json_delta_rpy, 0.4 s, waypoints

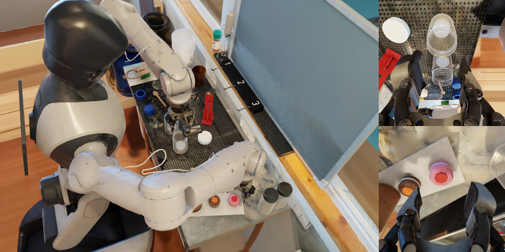R 440 -362 73, 1 1 -100, 73 -69 0, 66. L 327 -58 160, 1 0 -100, -100 0 -1, 50. Camera 106 -749 1082, 22 58 -78, 93 -36 0

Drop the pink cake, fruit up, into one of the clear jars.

{"right": {"position": {"x": -3.5, "y": 0.9, "z": -43.2}, "rotation": {"roll": -0.5, "pitch": 0.6, "yaw": -0.5}}, "left": {"position": {"x": 0.1, "y": 0.1, "z": 0.0}, "rotation": {"roll": -0.1, "pitch": 0.1, "yaw": 0.0}}}
